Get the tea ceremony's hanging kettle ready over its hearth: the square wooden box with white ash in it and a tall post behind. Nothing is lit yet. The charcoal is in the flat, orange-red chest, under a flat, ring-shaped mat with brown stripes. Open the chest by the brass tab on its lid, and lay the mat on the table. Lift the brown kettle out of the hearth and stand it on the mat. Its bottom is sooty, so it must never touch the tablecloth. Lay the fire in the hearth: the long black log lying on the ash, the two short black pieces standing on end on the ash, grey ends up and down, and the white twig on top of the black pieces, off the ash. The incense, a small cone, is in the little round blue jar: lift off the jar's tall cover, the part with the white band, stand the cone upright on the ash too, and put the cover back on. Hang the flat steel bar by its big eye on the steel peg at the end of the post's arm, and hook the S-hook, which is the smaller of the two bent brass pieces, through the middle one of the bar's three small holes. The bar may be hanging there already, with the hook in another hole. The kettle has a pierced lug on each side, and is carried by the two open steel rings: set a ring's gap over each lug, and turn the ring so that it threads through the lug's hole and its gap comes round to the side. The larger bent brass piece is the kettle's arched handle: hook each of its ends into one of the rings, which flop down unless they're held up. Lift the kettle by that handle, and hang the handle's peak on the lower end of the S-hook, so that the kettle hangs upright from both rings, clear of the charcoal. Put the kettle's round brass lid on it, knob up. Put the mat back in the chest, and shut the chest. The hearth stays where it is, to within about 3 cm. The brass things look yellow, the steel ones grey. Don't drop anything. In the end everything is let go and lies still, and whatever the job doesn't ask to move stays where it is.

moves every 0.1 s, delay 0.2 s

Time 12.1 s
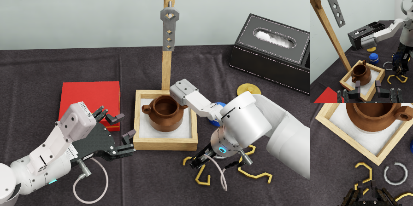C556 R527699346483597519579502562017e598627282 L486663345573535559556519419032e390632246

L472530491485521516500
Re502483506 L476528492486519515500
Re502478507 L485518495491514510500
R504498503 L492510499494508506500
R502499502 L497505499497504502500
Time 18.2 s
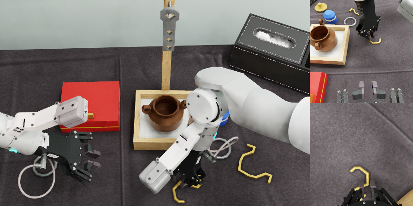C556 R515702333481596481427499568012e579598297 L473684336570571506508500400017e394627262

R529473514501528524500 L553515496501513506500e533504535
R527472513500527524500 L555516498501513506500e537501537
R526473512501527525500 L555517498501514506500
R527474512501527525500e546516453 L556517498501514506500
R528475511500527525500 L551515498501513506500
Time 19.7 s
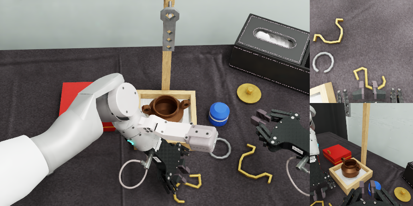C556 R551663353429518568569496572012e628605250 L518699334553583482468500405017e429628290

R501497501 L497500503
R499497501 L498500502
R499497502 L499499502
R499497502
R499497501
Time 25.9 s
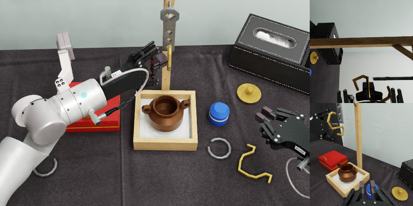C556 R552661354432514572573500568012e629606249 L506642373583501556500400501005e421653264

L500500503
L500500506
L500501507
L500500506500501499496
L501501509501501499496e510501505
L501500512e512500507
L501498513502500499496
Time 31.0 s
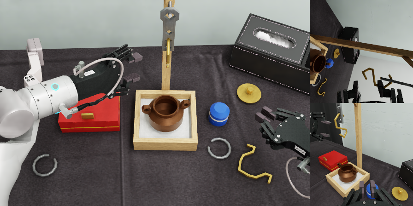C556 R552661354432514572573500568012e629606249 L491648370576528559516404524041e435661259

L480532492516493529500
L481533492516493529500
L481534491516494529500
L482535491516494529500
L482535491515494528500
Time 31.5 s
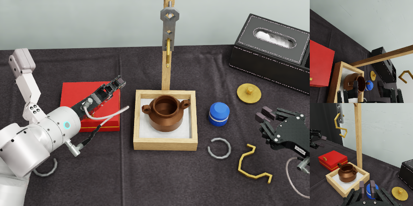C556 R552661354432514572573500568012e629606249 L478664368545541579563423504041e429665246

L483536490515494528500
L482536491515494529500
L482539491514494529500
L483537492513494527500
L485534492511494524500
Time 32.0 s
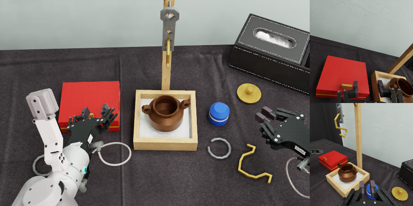C556 R552661354432514572573500568012e629606249 L467679366512531594594467499041e421664235

L489525495508496517500
L495518496504498510500
L498508498502499504500
L501504500
hold
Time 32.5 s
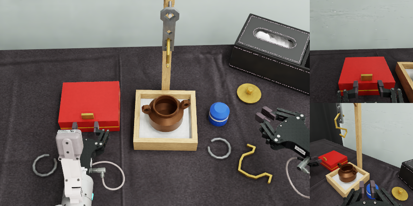C556 R552661354432514572573500568012e629606249 L461690363496517598600499505041e421664233

hold
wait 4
L500501505
L500502511
L499503519
L499503525500500501500
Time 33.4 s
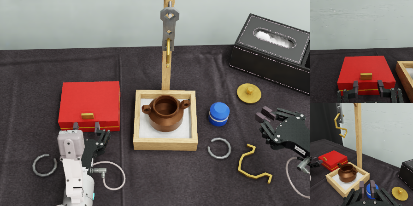C556 R552661354432514572573500568012e629606249 L461691364496517598600499504041e422664234

L499502520
L499501513
L500501505
hold
hold
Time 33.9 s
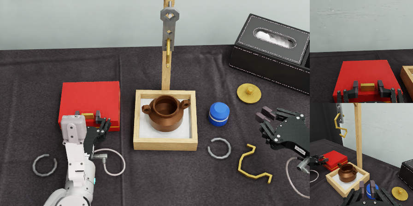C556 R552661354432514572573500568012e629606249 L460692373496517598600500504041e424665240

hold
L500500500500500500495
L500500500500500500495
L500500500500500500494
L500500500500500500494
L500500500500500500494
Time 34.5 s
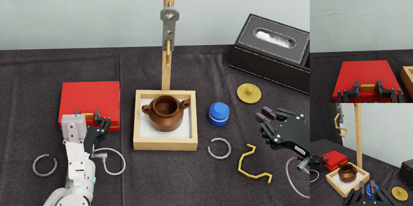C556 R552661354432514572573500568012e629606249 L460692373496517598600500504036e425665240

L500500500500500500494
L500500500500500500494
L500500500500500500494
L500500500500500500494
L500500500500500500495
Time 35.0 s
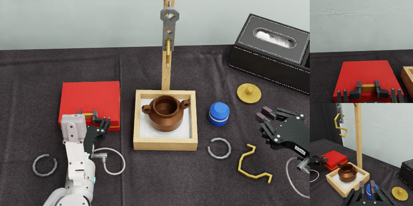C556 R552661354432514572573500568012e629606249 L460692373496517598600500504028e425665241

L500500500500501500495
L500498501496500500507
L500495503492500500500
L500488506487500500500
L499482509484500499500
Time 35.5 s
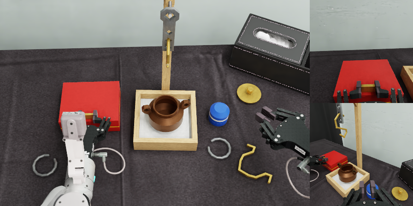C556 R552661354432514572573500568012e629606249 L460692373496521598600500504028e424664242

L499476513484500499500
L499475515484500500500
L499477515484500500500
L499478515486500499500
L499482513491499499500
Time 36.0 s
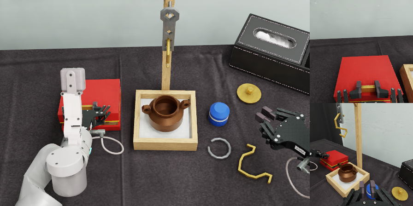C556 R552661354432514572573500568012e629606249 L460688376497552585600500504028e425662251

L498486510495499500500
L498492506
L498494504
L498497502
L499497501
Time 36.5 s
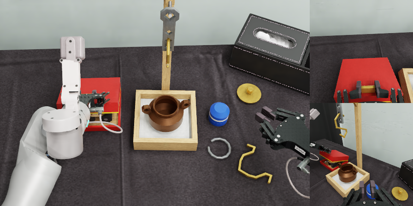C556 R552661354432514572573500568012e629606249 L460683380497564577600500504028e429659260

L499497501
L498497501
L498497501
L499497501
L499497501
L498497501
L498497501
L499497501
L499497501
L498497501
L498497501
L499497501
L499497501
L498497501
L498497501
L499497501
L499497501
L498497501
L498497501
L499497501
L499497501
L498497501501499500514
L498497501501499500510
L499498501500500500506
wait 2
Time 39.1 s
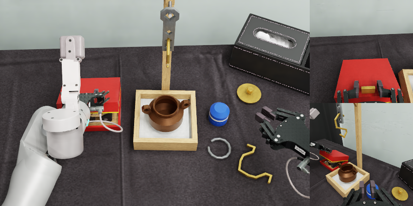C556 R552661354432514572573500568012e629606249 L460683380497563577600500504038e430659260

L498500500
L498496495
L499492490
L499495482
L499501477
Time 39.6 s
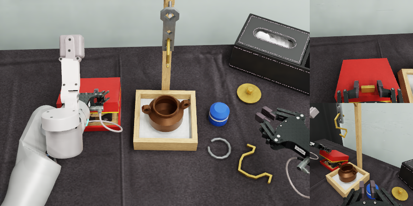C556 R552661354432514572573500568012e629606249 L460681379497563577600500504038e429659259

L499515476501500500500
L499525478e486505477
L500532479
L500531482501500501500
L500525497
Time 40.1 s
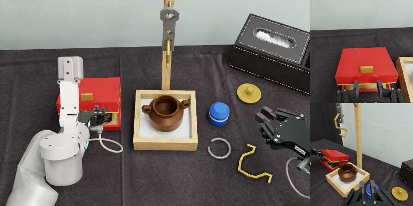C556 R552661354432514572573500568012e629606249 L461686369497562578600499504038e427662251

L500520511
L498504519
L499492520499500500500
L500482519497500500500
L499475520496499500500
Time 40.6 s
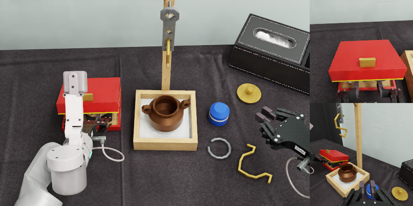C556 R552661354432514572573500568012e629606249 L461695371497562578600500504038e426662251

L498472522495499499500
L498474523494499499500
L498476526494499500500
L498478527493499500500
L498482527493500500500e505472536
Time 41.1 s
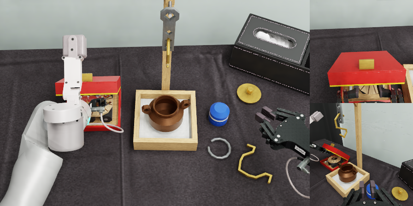C556 R552661354432514572573500568012e629606249 L461685381498571571600499504038e431657264

L498484526494500500500e501470534
L495488520497499502500
L496492514498499501500
L500498502
L500500493e489499498
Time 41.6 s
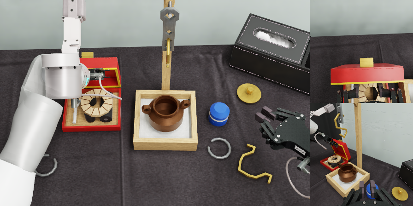C556 R552661354432514572573500568012e629606249 L460679391498578563600499504038e434647278

L500507479503500500500e480511484
L495514470505500502500
L499520465505500501500
L500519468506500500500
L499515476505500500500e480510476
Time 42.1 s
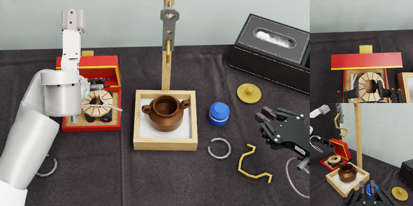C556 R552661354432514572573500568012e629606249 L460681384498575566600499504038e428650273

L499511483e484503485
L498504493
L499502498
hold
hold
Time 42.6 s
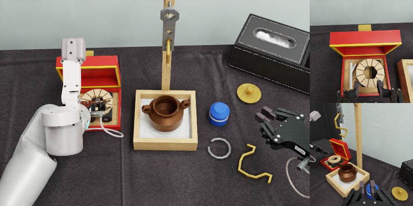C556 R552661354432514572573500568012e629606249 L461686376498571570600499504038e422654264

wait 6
L502501500500504501494
L504503501500508501494
L508506503498517501500
L511509504496525502500
L509512507496528503500
L510514509496528503500
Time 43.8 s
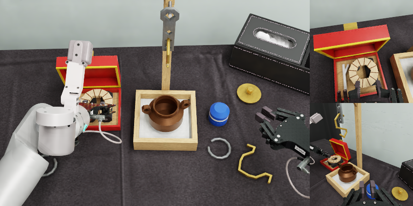C556 R552661354432514572573500568012e629606249 L465689376512573568599499484033e418650265

L506516512497517503500
L504516516499506502500
L506513511
L505508507
L502502504
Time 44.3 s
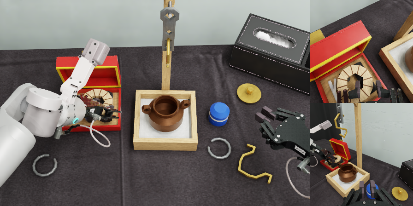C556 R552661354432514572573500568012e629606249 L470697380530576557589500454033e413639274

L502499502
L502499501
hold
hold
hold
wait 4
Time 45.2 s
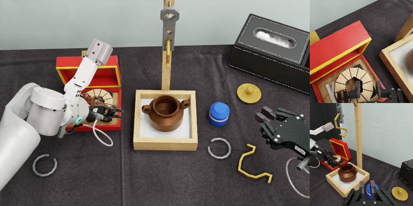C556 R552661354432514572573500568012e629606249 L471698382530576557589500454033e415639275

L500499500500500500467
L500499500500500500467
L500500500500500500480
L500500500500500500480
L500500500500500500480
L500493500
L500487500
L511482482
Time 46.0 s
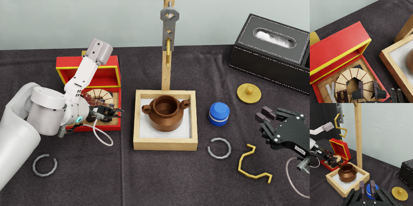C556 R552661354432514572573500568012e629606249 L471698382530576557589500454020e415639275

L521482464
L533490448
L535495444500502499490
L536502441499503499490
L537506442e501518479
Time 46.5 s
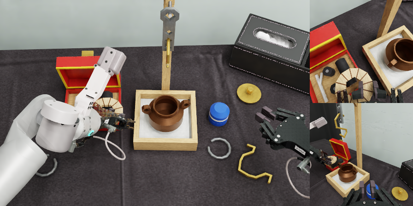C556 R552661354432514572573500568012e629606249 L480691368529576558589501454020e413644268

L537512443e503516480
L536517444499503500490
L534521446499503499490
L532521450
L521524465
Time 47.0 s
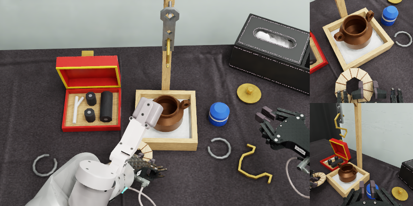C556 R552661354432514572573500568012e629606249 L498696341531576557588500452020e415653258

L512525480
L502520493
L501514496
L500506499
L500503498
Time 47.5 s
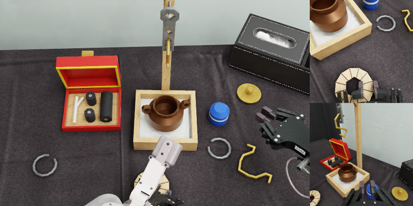C556 R552661354432514572573500568012e629606249 L506706330532576556587499451020e418658252

hold
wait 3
L500500499499500500514
L500500499499500500510
L500500500500500500508
hold
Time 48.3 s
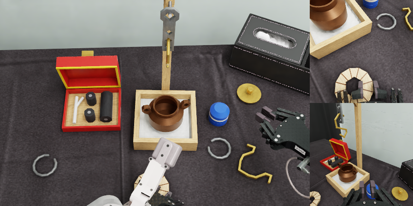C556 R552661354432514572573500568012e629606249 L506707329532577556587499451025e418658252

hold
hold
L498497498
L497493496
L494485492
L493480490
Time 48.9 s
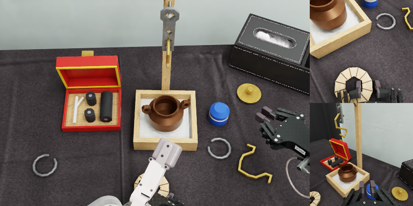C556 R552661354432514572573500568012e629606249 L506706329532577556587499451029e417658251

L494484492
L496489495
L497495498
L499497500e497497503
Le497497504
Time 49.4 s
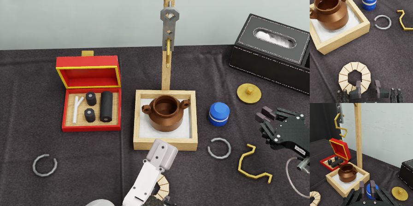C556 R552661354432514572573500568012e629606249 L504700325532577556587499451029e415657249

L500498501
hold
hold
L500498501
L500498501
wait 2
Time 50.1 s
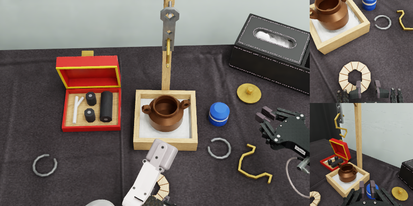C556 R552661354432514572573500568012e629606249 L503699325532577556587499451029e414657250

hold
L499494505501502499540
L499487509501503498540
L498476525505506496530
L500468537508509494511
L495470552510511493500
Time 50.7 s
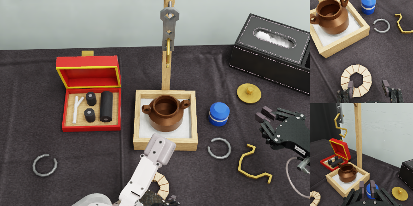C556 R552661354432514572573500568012e629606249 L504696327537575555585497447065e412654252

L495474559511514492500
L491481562511514492500
L492484562511513491500
L493495557510512492500
L494504551509511493500
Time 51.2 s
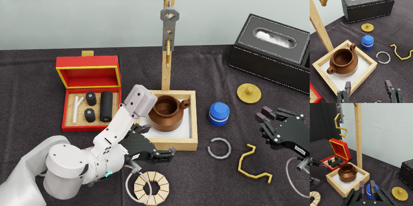C556 R552661354432514572573500568012e629606249 L504682353562556555568496427071e405642263

L496510534505507496500
L497512521502503498500
L501507508
L500504502
hold
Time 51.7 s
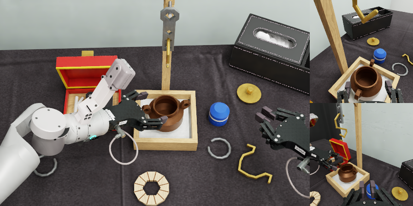C556 R552661354432514572573500568012e629606249 L501683371574544551557499418071e410639271

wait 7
L505503503
L509505505
L516508509
L519510512
L516507509
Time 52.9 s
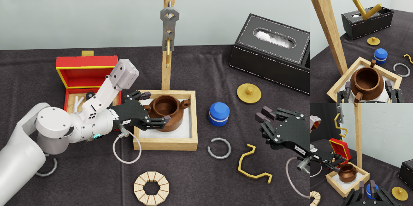C556 R552661354432514572573500568012e629606249 L504685373574544551557499418071e413640273

L509504506
L503502503
hold
hold
hold
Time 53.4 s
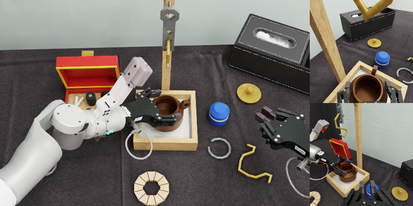C556 R552661354432514572573500568012e629606249 L509688376574544551557499418071e419641277

L500500500501500501460
L500500500501500501460
L500500500500500500460
L500500500500500500460
L500500500500500500460
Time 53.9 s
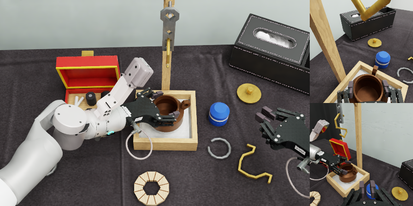C556 R552661354432514572573500568012e629606249 L509688376574544551557500418060e419641277

L500493500
L500487500
L497476491
L495469482501499499490
L491475461500497499490
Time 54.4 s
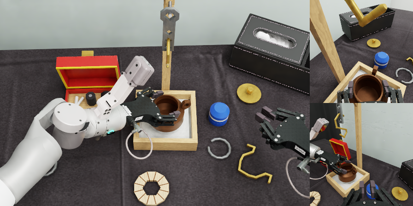C556 R552661354432514572573500568012e629606249 L509686375574545551557500418060e417640275

L488485444500496499490
L487500435500497500490
L487509436499497500490
L488516442499497499490
L490520448499497499490
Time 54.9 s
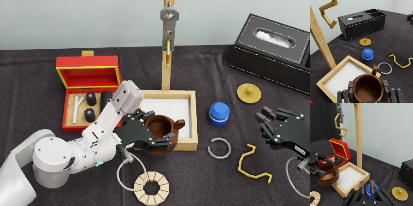C556 R552661354432514572573500568012e629606249 L504679353570544556562500422060e402640261

L493517463
L496511475
L497503490e498503490
L499501496e500504494
L501498500
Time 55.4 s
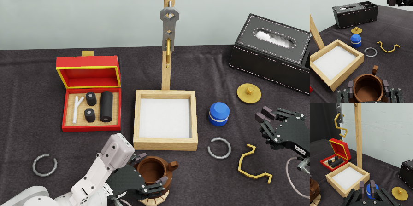C556 R552661354432514572573500568012e629606249 L501686334569544558565499424060e395639248

L501497500
L501498500
L501498500
L501498500
L501498500
L501498500
L500498500
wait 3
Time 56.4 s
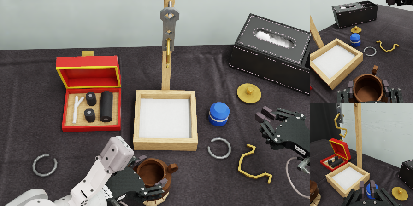C556 R552661354432514572573500568012e629606249 L501686333569544558565499424060e395640247

L500506500501499500490
L500512500501499501490
L500515499
L500512500
L500507500
L501504499
hold
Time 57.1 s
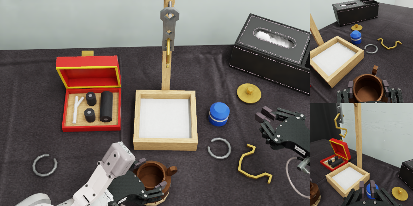C556 R552661354432514572573500568012e629606249 L501690333568544559565500424060e396642246

hold
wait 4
L500500500500500500514
L499500500500500500512
L499500500500500500510
hold
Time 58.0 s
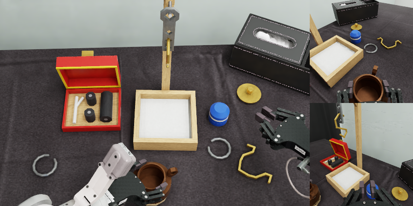C556 R552661354432514572573500568012e629606249 L501691333568544559565500424065e396642246

hold
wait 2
L497495498
L495489496
L485482501499498501500
L477478506498496502500
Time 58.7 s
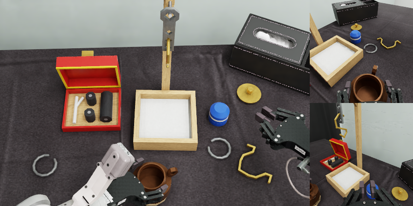C556 R552661354432514572573500568012e629606249 L500689333568544559565500424070e395641246

L466483527497491503500
L459490544496488504500
L454499553496486506500
L454504553496486506500
L458511550495487504500
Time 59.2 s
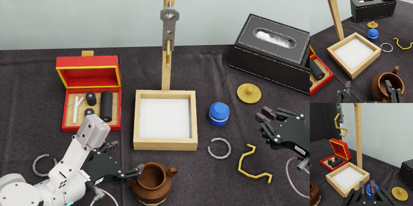C556 R552661354432514572573500568012e629606249 L485684343558552563575498434070e392636247

L459517549495487504500
L462520545495488504500
L466520541496490504500
L477514529497493502500
L486510518498495502500
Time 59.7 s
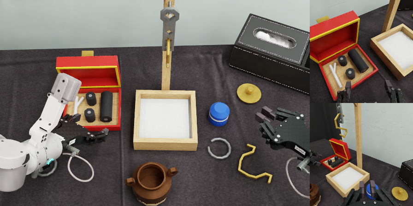C556 R552661354432514572573500568012e629606249 L463692366538562569588499452070e396637254

L495504508
L499501503
hold
hold
hold
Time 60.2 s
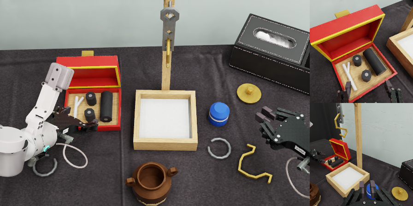C556 R552661354432514572573500568012e629606249 L457695372533564569590500457070e399638258

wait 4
L502504504500501500462
L504507508500502499462
L507512513500504499475
L508515518500504500493
L507512514
L505506509
